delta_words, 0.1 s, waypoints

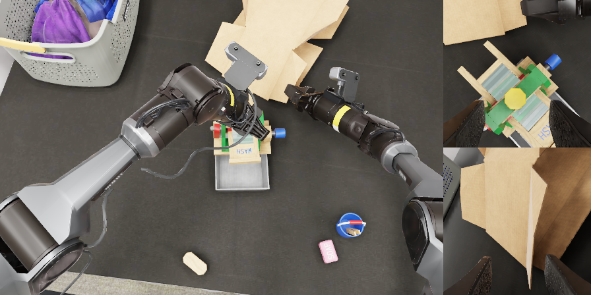R 171 770 435, -54 47 70, 75 64 16, 42. L 35 645 328, 32 88 35, 73 0 -68, 51. Camera 854, 0 93 36, 100 0 0

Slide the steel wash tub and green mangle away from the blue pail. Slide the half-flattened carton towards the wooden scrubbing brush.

R left 1 down 9 away 12 tipright 1 open 1 L right 1 down 15 away 3 tipaway 0 open 1
